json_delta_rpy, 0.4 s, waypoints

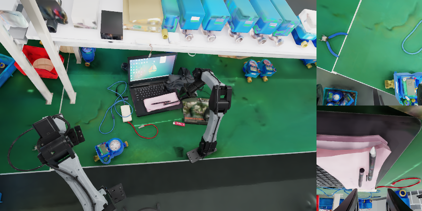R 374 -337 85, 3 62 -78, -100 4 0, 31. L 275 358 325, 49 2 -87, 2 -100 -1, 98. Camera -47 223 1095, 36 -34 -87, -43 -89 17

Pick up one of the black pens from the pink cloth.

{"right": {"position": {"x": -1.8, "y": 3.9, "z": -45.5}, "rotation": {"roll": 1.4, "pitch": 0.8, "yaw": -1.4}, "grip": 0.30}}
